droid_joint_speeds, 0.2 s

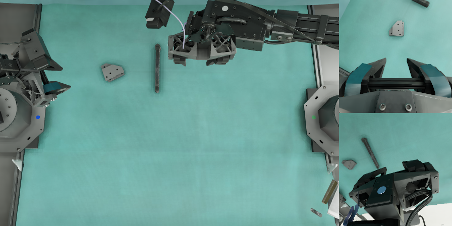R joints -17 15 0 0 71 73, 126 -53 132, 1 2 -100, 1 -100 -2, 52. L joints 27 -53 71 1 39 -2, 89 298 103, 25 -48 -84, -89 -46 0, 51. Camera -150 13 786, 21 0 -98, 1 -100 0

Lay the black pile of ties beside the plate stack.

[0.00, 0.00, -0.01, 0.00, 0.00, 0.00, 0.20, 0.00, 0.00, 0.00, 0.00, 0.00, 0.00, 0.20]
